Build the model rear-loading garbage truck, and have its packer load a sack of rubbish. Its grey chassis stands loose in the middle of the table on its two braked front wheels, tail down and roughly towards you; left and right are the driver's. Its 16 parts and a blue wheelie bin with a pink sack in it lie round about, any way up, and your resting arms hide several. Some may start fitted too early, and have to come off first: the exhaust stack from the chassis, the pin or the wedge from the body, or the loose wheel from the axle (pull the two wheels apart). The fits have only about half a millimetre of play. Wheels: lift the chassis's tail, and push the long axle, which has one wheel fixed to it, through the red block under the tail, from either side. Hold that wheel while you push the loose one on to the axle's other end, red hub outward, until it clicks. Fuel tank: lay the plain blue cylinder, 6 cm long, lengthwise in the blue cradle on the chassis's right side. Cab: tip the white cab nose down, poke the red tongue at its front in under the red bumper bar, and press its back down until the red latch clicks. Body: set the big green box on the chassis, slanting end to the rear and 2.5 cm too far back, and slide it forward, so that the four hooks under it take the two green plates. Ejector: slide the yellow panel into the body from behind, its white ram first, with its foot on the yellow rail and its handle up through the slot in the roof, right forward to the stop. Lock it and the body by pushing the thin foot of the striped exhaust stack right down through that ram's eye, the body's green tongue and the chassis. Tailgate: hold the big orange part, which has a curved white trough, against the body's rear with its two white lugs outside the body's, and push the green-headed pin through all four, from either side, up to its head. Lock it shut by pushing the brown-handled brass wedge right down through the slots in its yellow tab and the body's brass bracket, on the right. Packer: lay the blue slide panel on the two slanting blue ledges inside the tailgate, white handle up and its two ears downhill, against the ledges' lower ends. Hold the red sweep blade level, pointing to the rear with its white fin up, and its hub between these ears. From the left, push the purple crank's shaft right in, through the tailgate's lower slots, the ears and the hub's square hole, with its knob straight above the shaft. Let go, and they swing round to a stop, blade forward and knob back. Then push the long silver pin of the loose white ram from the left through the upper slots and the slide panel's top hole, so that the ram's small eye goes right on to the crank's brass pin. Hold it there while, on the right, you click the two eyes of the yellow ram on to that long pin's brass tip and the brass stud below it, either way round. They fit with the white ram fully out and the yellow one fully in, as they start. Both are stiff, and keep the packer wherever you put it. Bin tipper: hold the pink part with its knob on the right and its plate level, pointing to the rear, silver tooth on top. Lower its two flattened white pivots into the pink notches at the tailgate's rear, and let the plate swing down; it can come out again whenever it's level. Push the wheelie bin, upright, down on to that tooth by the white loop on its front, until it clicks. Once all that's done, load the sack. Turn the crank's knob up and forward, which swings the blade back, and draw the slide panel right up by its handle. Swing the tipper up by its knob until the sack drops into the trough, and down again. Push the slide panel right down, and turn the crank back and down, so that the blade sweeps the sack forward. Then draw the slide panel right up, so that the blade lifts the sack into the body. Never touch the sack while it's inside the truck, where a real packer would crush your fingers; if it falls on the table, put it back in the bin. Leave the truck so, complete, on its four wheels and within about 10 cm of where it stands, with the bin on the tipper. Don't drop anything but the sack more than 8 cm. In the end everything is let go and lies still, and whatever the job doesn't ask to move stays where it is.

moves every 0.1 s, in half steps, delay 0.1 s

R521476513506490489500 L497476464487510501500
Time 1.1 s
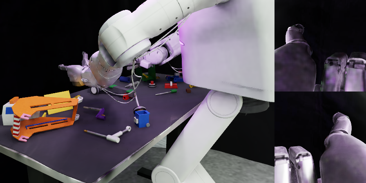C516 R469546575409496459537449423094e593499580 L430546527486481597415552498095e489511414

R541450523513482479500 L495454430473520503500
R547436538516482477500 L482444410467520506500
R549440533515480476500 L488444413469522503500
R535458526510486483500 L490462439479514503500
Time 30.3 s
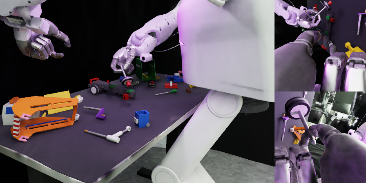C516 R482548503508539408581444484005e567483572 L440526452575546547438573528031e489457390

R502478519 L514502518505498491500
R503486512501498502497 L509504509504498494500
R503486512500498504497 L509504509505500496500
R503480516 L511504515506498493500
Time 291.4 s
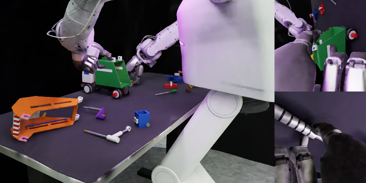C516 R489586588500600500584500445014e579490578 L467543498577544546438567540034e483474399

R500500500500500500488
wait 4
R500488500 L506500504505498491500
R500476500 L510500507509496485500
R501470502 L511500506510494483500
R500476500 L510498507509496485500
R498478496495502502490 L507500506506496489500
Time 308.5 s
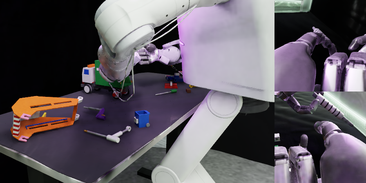C516 R492530538454469417583453470025e612516573 L490519517549433555496562579016e490506398

R502506510508494494500 L501472502500502509490
R500506509509496496500 L501472502500502509490
R501504506505498498500 L500482500
R500504511509494496500 L502484505500504511490
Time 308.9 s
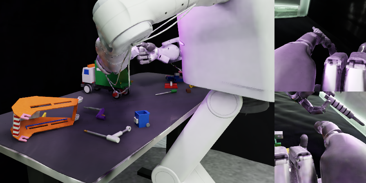C516 R493531539456476414583452471025e612513575 L491513517554436554494561579016e489503397

R500508515514492492500 L507478510499506518490
R501508517516492491500 L507474510500506520490
R502508514515492494500 L505476511501506517490
R501508517516490493500 L508480514500506520490
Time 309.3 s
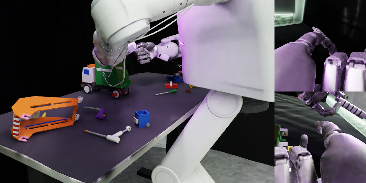C516 R493532542459486410582451471025e611511577 L492509519564443552490561579016e488501398

R501512522519488489500 L512482517501508526490
R501510522519490489500 L510484517502508523490
R501510522520490491500 L511486519502508523490
R502512523522488490500 L514490522501508528490
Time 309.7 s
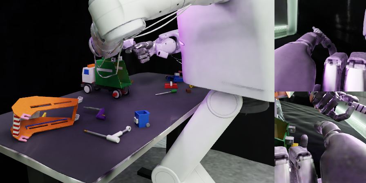C516 R493535546467503405581449471025e609507579 L494505523577457547484558580016e486499402

R500508520517490490500 L512490517502506523490
R501508522519488489500 L513494519501508522490
R502512523523486488500 L514496522501510526490
R500508520518490492500 L513494519502508523490
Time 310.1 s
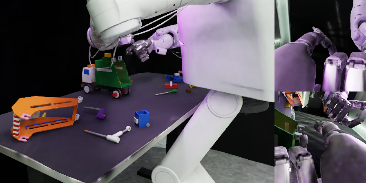C516 R493537551477520405579447470025e605503581 L497504527587472542478553582016e484498407

R500508520518490492500 L513496519502506523490
R501512522521488488500 L514500522501508528490
R499508518517490490500 L511498519502506523490
R500510520517490490500 L511498519502508523490
